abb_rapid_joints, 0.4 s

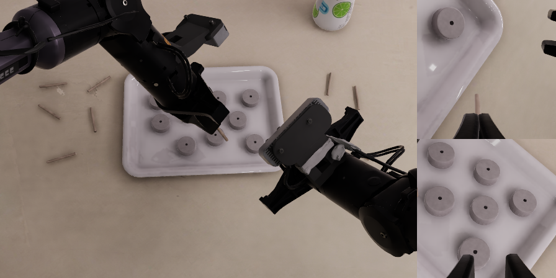R joints 36 91 -25 0 -18 -18, 284 -104 107, 63 43 -64, 71 -66 25, 16. L joints -33 114 -84 -37 61 28, 300 -6 120, -16 -54 -83, -61 -60 51, 3. Camera 6 -1 696, 42 -1 -91, 4 -100 3
T_ROB_R: MoveAbsJ [36.2,90.9,-25.1,0.1,-18.0,-18.3], vmax, fine, tool0;
T_ROB_R: g_MoveTo 16.1;
T_ROB_L: MoveAbsJ [-33.0,113.8,-83.7,-37.0,60.8,27.8], vmax, fine, tool0;
T_ROB_L: g_MoveTo 2.5;

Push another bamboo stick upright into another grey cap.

T_ROB_R: MoveAbsJ [25.6,93.8,-31.4,2.6,-3.9,-26.3], vmax, fine, tool0;
T_ROB_R: g_MoveTo 16.8;
T_ROB_L: MoveAbsJ [-38.4,115.5,-87.1,-23.0,54.2,16.4], vmax, fine, tool0;
T_ROB_L: g_MoveTo 0.0;
